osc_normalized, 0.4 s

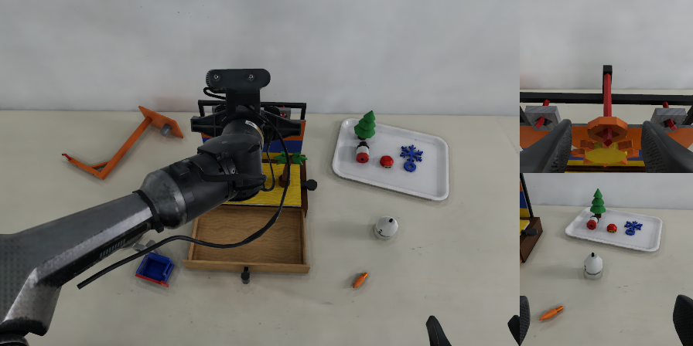R 178 -293 178, 94 3 -35, 4 -100 2, 100. L 495 14 236, 87 0 -49, -1 -100 -1, 50. Camera 91 -20 628, 58 2 -81, 4 -100 0

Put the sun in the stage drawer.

[0.000, 0.000, 0.000, 0.000, 0.000, 0.000, -1.00, 0.001, 0.001, -0.002, -0.007, 0.009, -0.002, 0.12]
